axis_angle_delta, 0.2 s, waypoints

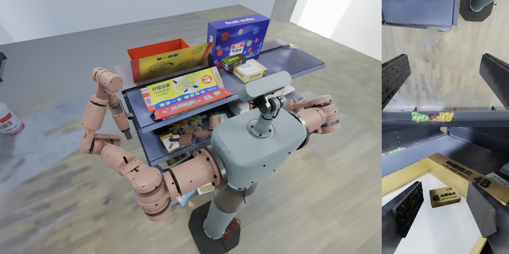R 492 151 22, 60 65 -47, 74 -68 0, 51. L 423 408 305, -2 -2 -100, -100 -6 2, 82. Camera -227 369 1003, 58 -29 -76, -45 -89 0

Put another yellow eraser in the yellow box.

right position: 0.2 0.4 -0.5; rotation: 0.48 -0.33 0.82 0.3; gripper: 5.2
left rotation: 0.00 -0.45 -0.89 0.1; gripper: 8.1
